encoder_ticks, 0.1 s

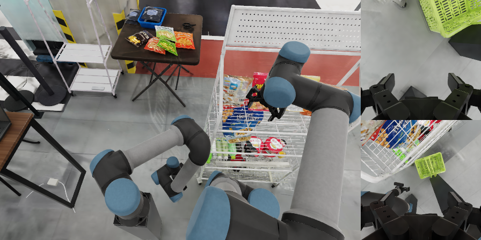R joints -204 -117 114 -87 -90 17, 329 -251 1213, 1 -1 -100, -66 -75 0, 85. L joints -229 12 107 -210 -106 -2, 261 45 391, -21 -20 -96, -70 -65 29, 85. Camera -165 48 1849, 56 2 -83, 6 -100 2
-275,717,3344,1055,1022,2244,85,-559,2188,3267,-345,837,2027,85

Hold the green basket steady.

-275,717,3344,1055,1022,2244,85,-609,2263,3123,-325,835,1881,85
